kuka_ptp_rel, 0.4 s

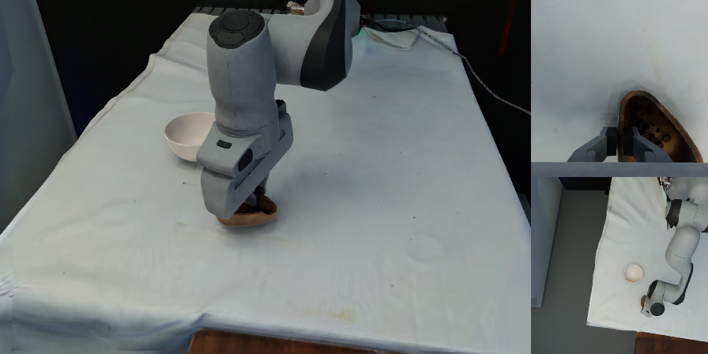R joints -8 60 1 -74 1 128 -31, 714 -88 29, -8 4 -100, 92 -38 -9, 6. Camera 1298 24 516, -78 -13 -61, -15 99 -1

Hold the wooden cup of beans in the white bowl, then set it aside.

PTP_REL {A1 -0.04, A2 0.08, A3 0.06, A4 0.13, A5 -0.02, A6 -0.11, A7 0.15}
GRIP(3.9)
